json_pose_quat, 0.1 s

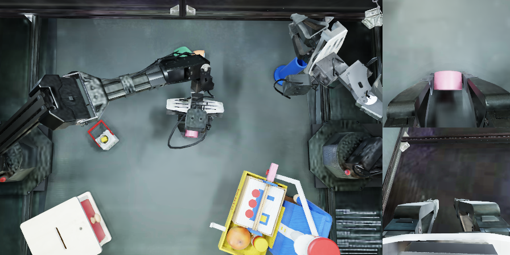R 281 -241 262, 80 53 -26, 21 15 97, 22. L 64 -27 18, -72 8 -69, 6 100 5, 36. Camera -7 3 835, 11 -4 -99, -1 -100 4
{"right": {"position": [0.281, -0.241, 0.262], "rotation": [0.291, 0.371, 0.701, 0.534], "gripper": 0.022}, "left": {"position": [0.064, -0.027, 0.018], "rotation": [0.390, -0.019, -0.920, -0.037], "gripper": 0.036}}

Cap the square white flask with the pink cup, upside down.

{"right": {"rotation": [0.291, 0.372, 0.701, 0.535]}, "left": {"position": [0.071, -0.031, 0.031], "rotation": [0.384, -0.020, -0.923, -0.024], "gripper": 0.025}}
